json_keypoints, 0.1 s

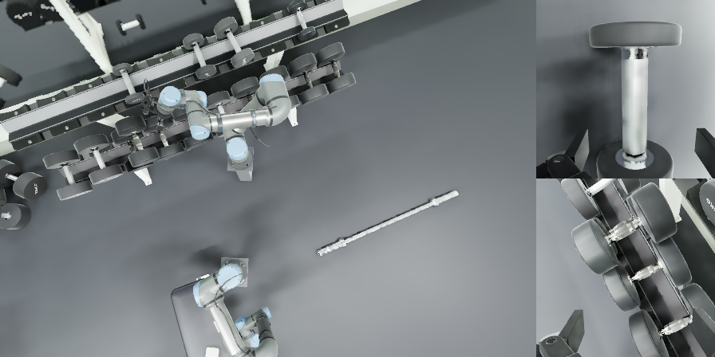R 372 -419 921, 49 -2 -87, -2 -100 2, 88. L 69 827 114, 69 21 -70, 67 20 72, 88. Camera -195 158 2266, 1 -21 -98, -100 -3 0
{"right": {"points": [314.0, -416.3, 1026.0, 373.2, -365.2, 920.2, 371.4, -472.8, 922.1]}, "left": {"points": [-13.2, 801.9, 198.0, 105.0, 837.4, 152.7, 33.0, 815.9, 75.7]}}

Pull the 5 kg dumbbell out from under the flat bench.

{"left": {"points": [-13.3, 801.5, 197.1, 105.0, 837.7, 152.5, 33.4, 816.3, 75.1]}}
